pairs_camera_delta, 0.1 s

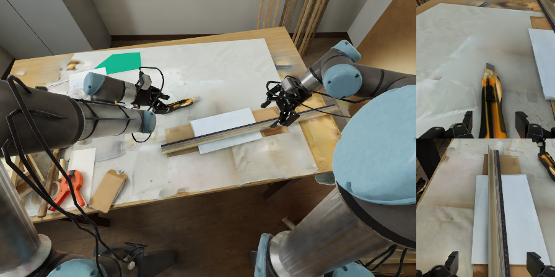R 222 -81 769, -54 51 67, -26 -86 45, 88. L -168 -153 881, 66 8 74, 38 82 -43, 59. Camera 755, -2 -46 -89

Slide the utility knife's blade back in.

R: position x=+0 y=+0 z=+0 | L: position x=+12 y=-9 z=-3 rotation rx=+0.0 ry=+0.2 rz=+0.3 grip=-41
